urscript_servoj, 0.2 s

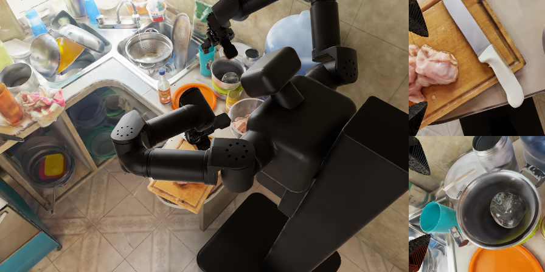R joints -135 -37 148 -101 11 -13 62, 534 -323 240, 31 -41 -86, 37 88 -28, 90. L joints -88 35 -101 -139 60 82 -15, 257 88 79, -1 -5 -100, -95 30 -1, 95. Camera -212 580 1222, 39 -42 -82, -74 -68 0
servoj([-2.3562, -0.6419, 2.5828, -1.7644, 0.1968, -0.2229, 1.0813]) # right
rq_move(12) # right
servoj([-1.5341, 0.6146, -1.7627, -2.4269, 1.0399, 1.4273, -0.2620]) # left
rq_move(0) # left

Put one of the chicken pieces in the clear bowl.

servoj([-2.2824, -0.6341, 2.5660, -1.8017, 0.2009, 0.0983, 1.0957]) # right
